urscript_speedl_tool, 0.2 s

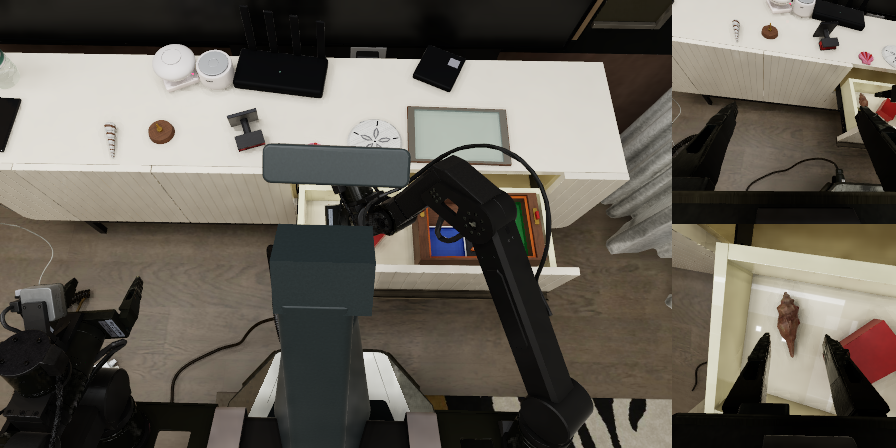R 19 954 389, -25 85 46, 97 20 15, 46. L -338 693 167, 3 41 91, 99 -14 3, 101. Camera 1069, 1 93 36, 100 -1 0

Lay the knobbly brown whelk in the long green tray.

speedl(in_tool([0.009, -0.019, 0.029, 0.07, 0.03, -0.07]), a=5) # right
rq_move(140) # right
speedl(in_tool([0.000, 0.000, 0.000, 0.00, 0.00, 0.00]), a=5) # left
rq_move(0) # left
